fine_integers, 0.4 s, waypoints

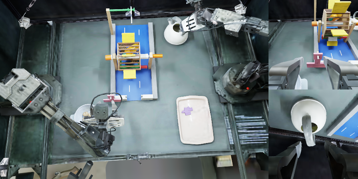R 249 -236 159, 49 26 -83, -37 93 6, 43. L -96 138 148, 90 -2 -44, -2 -100 -1, 45. Camera -316 27 970, 32 -1 -95, -6 -100 -1
24894,-23616,15851,-4633,25287,2288,4260,-9607,13847,14762,26633,-378,16525,4453

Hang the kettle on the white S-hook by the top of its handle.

24758,-24121,15494,-5197,24940,1722,4266,-9591,13859,14783,26627,-379,16545,4600
